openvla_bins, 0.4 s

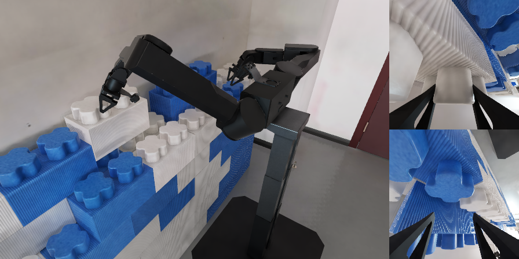R 209 -281 1486, -54 74 40, 17 56 -81, 67. L -353 -89 987, -53 74 41, 16 56 -81, 55. Camera 1640, 0 -83 -56

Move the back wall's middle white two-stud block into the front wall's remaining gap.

111 117 96 127 126 132 174 159 138 108 129 128 129 101
